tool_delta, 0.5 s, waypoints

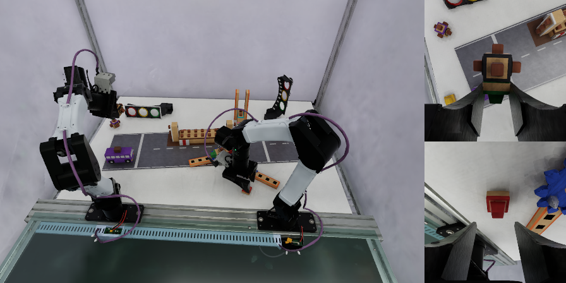R 129 769 575, 3 100 -3, 45 2 89, 54. L -386 580 772, 25 62 75, 95 0 -31, 31. Camera 819, -1 69 73, 100 1 0

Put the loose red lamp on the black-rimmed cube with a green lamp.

R511503534499503501499 L500500500500500500469
